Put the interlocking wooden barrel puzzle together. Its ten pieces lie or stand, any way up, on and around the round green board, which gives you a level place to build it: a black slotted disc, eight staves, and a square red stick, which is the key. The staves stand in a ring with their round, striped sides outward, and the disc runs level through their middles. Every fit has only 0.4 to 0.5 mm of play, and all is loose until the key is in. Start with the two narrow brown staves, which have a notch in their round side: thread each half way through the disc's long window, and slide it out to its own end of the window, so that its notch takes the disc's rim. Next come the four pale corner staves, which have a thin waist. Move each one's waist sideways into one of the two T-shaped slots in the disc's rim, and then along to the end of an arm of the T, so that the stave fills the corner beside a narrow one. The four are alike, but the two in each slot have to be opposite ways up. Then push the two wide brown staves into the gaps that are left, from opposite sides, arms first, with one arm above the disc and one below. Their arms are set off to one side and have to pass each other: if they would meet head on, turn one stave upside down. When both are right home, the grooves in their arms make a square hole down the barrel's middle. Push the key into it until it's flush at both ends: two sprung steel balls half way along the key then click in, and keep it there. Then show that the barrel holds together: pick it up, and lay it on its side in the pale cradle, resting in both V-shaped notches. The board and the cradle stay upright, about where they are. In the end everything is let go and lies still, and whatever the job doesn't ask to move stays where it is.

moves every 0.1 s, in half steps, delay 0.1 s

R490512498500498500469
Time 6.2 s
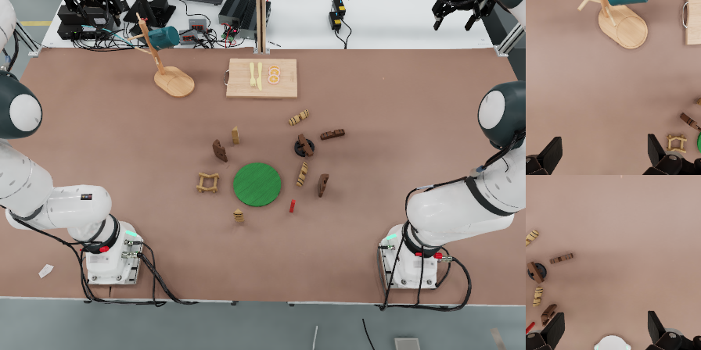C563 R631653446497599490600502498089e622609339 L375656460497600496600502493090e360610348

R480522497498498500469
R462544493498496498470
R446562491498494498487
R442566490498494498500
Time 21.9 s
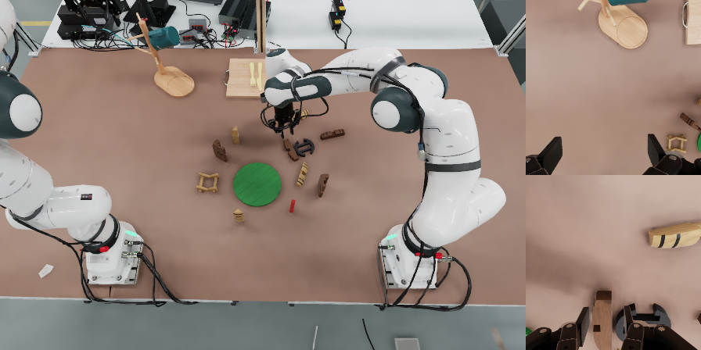C563 R519767433515594470591499540042e584645378 L375656460497600496600502493090e360610348

R492492486494500502500
R494492488494502502500
R496494490
R498496494
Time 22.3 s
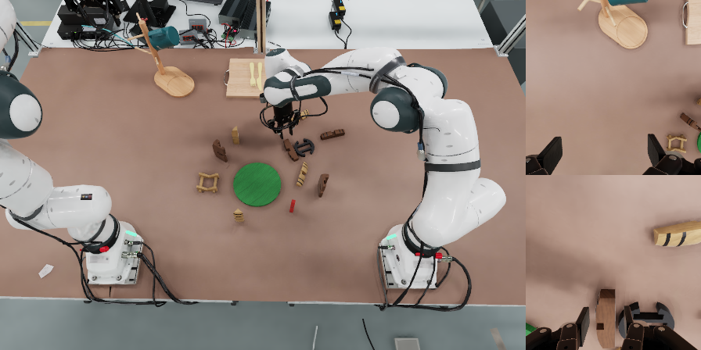C563 R518766432514594469592500540042e584645379 L375656460497600496600502493090e360610348

hold
hold
hold
hold
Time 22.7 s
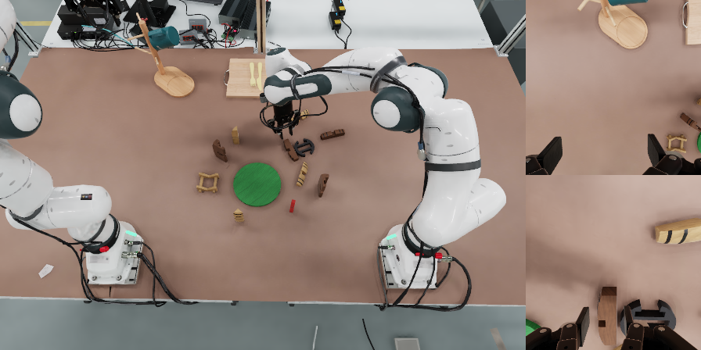C563 R518766431513594468592501540042e584645379 L375656460497600496600502493090e360610348

R500504498
R502508498
R502516496
R502524492
R504530490
R502532490
R502530492
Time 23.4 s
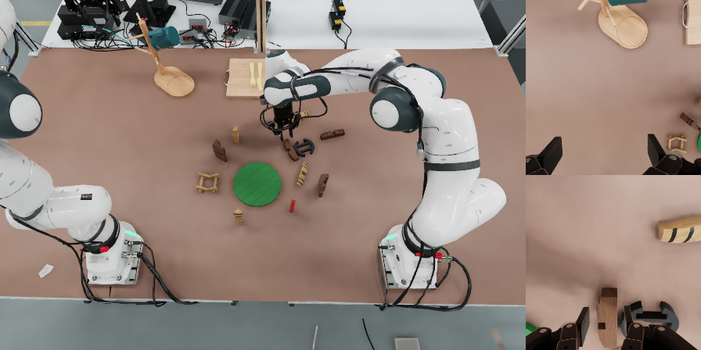C563 R518769430514593466592501540042e584646380 L375656460497600496600502493090e360610348

R502528492
R504524492504502500500
R504524492
R504518492
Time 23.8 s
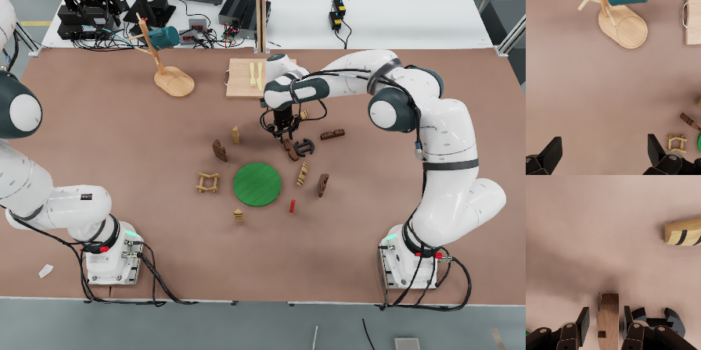C563 R518772430513593466592501540042e583648380 L375656460497600496600502493090e360610348

R504516492
R506514492506502500500
R504512494506502500500
R506510494506502500500
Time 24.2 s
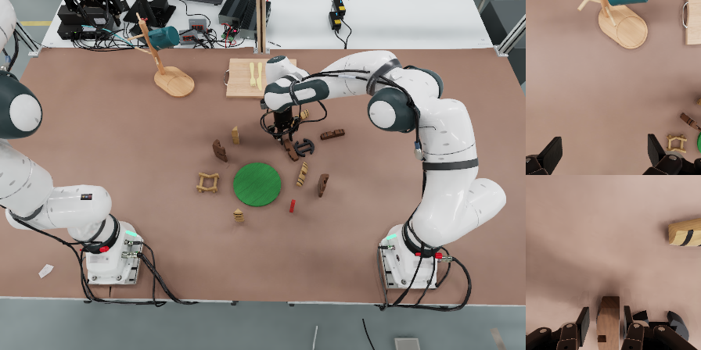C563 R518774429513593466592502540042e583648381 L375656460497600496600502493090e360610348

R506506496
R506504496
R506504496
R506504496
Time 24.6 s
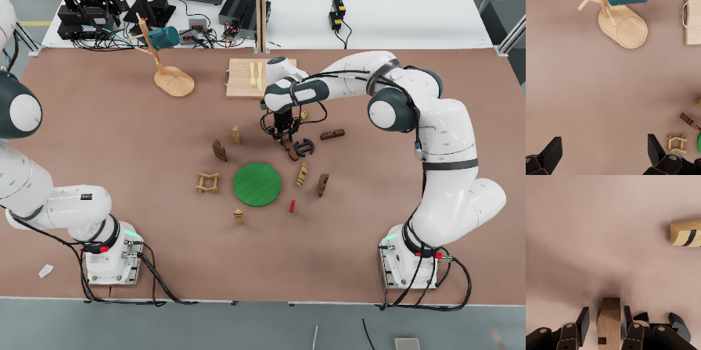C563 R518774429513593466592502539042e583648381 L375656460497600496600502493090e360610348

R506502496
R508498496
R508492498
R506490502
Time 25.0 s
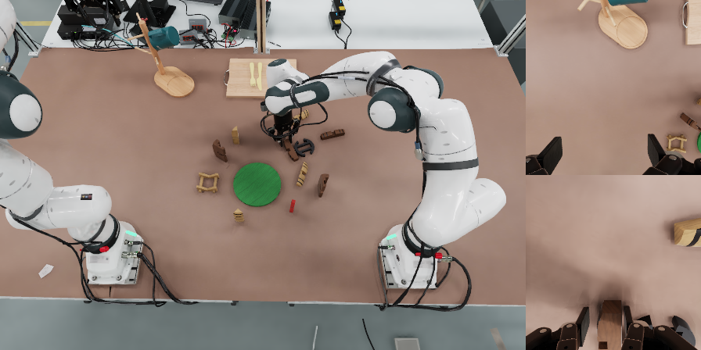C563 R518776428512594467592502539042e583648380 L375656460497600496600502493090e360610348

R506492502
R502496502
R502502502
R500506500
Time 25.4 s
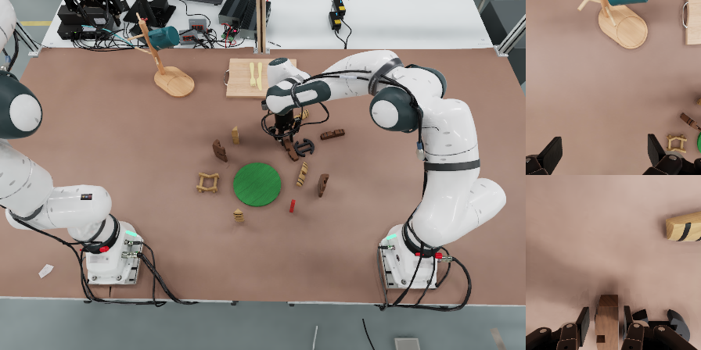C563 R519774428513594468592501538042e584646379 L375656460497600496600502493090e360610348

R498506502
R498504502
R498504502
R498504504
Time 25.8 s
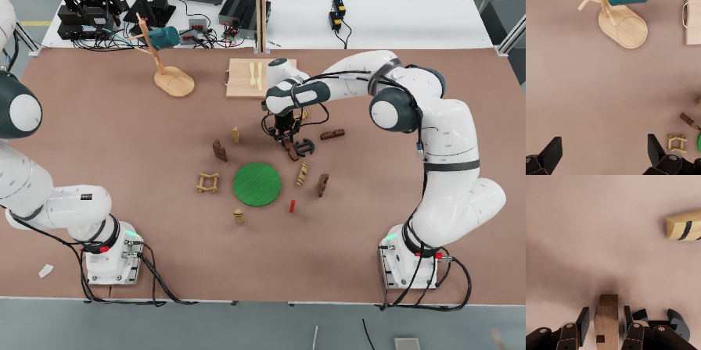C563 R519774428513594468592500539042e583646379 L375656460497600496600502493090e360610348

R498504504
R498504502
R498506502
R498508502
R498510502
R498508502
R498506502
R498504502
R498502502
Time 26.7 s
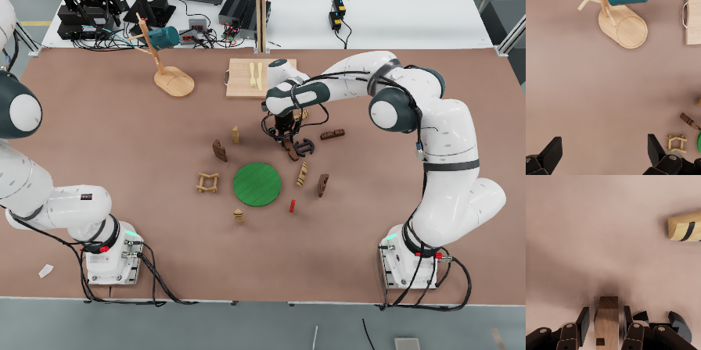C563 R519775428513594468592500539042e583646379 L375656460497600496600502493090e360610348

R498502502500500500460
R498502502500500500460
R498502502500500500460
R498500502500500500472
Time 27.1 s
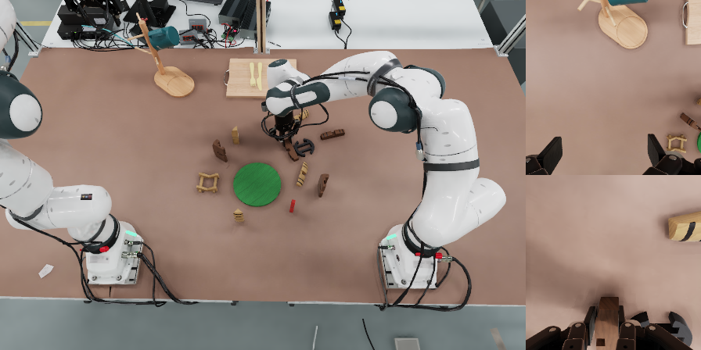C563 R519775428513594468592500539028e583647379 L375656460497600496600502493090e360610348

R498500502500500500472
R498500502500500500472
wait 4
R498492502
R498486500
R498464500504500498490
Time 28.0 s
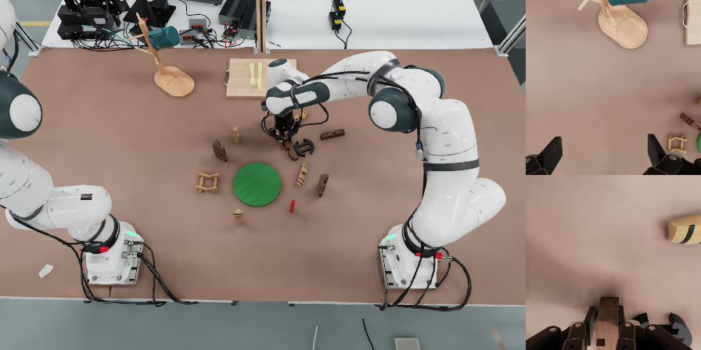C563 R519775429513594468592501538028e583646379 L375656460497600496600502493090e360610348

R498446500506502498490
R496424502518504498490
R496408504528504497490
R494400506540506497490
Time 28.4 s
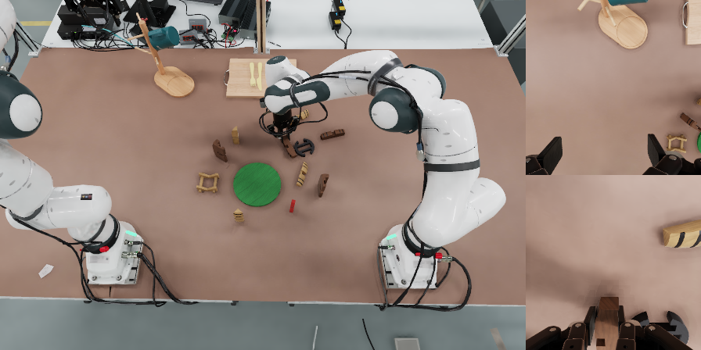C563 R516769432512596475593498537028e583643377 L375656460497600496600502493090e360610348

R496404504546508499490
R500412504550508499490
R504422506550510499490
R504432512550510501490
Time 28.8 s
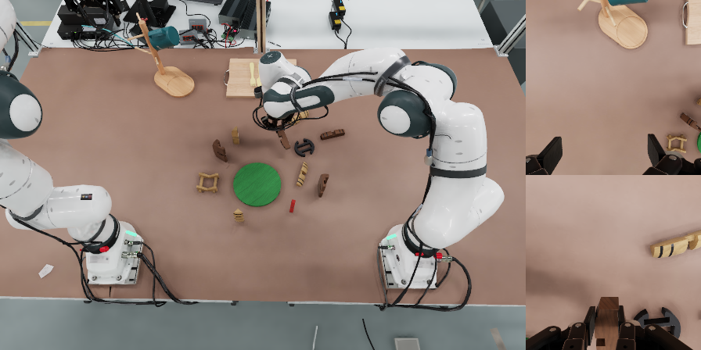C563 R510757436512599499594489531028e583635369 L375656460497600496600502493090e360610348

R502440518550510503490
R499448522548510503490
R495452524548510505490
R491458526548510507490
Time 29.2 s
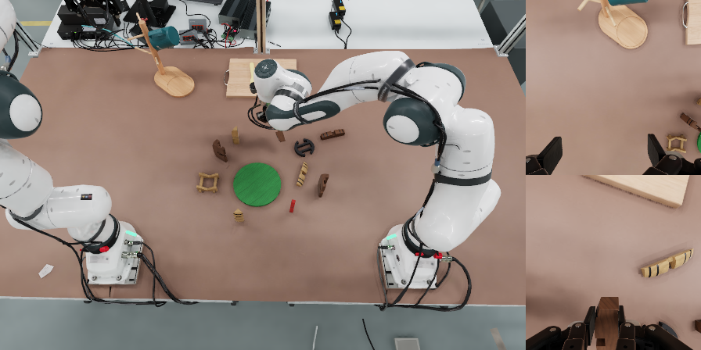C563 R505750442511596525596483522028e581630362 L375656460497600496600502493090e360610348

R489460528548510507490
R489466528546508509490
R489468528546508509490
R487474530546508511490
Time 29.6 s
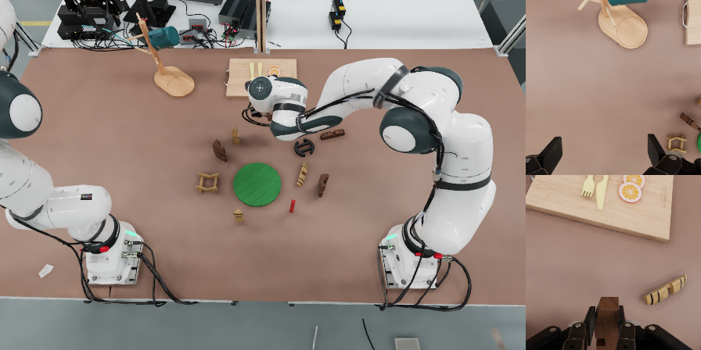C563 R500747448509588546597482515028e578630358 L375656460497600496600502493090e360610348

R485482532546508511490
R483490532544508513490
R483498534544506513490
R481500535544506513490
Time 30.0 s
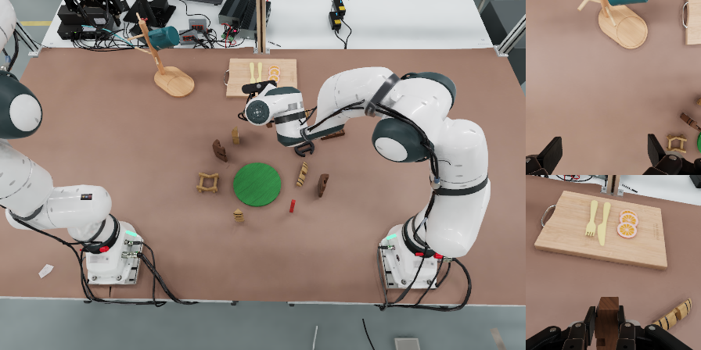C563 R496744453506572569599486506028e573632353 L375656460497600496600502493090e360610348

R479500537542504513490
R481500535540504513490
R485498534538504511490
R491496532534506509490
